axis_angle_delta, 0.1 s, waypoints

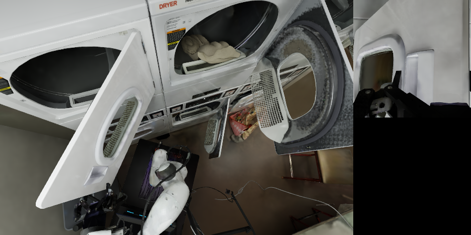R -111 168 1672, 77 44 -46, -52 85 -5, 83. Camera 53 -113 2376, 26 7 -96, 26 -97 0

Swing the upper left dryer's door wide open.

position: 0.7 -9.8 -1.4; rotation: -0.33 0.38 0.86 9.7; gripper: 8.3
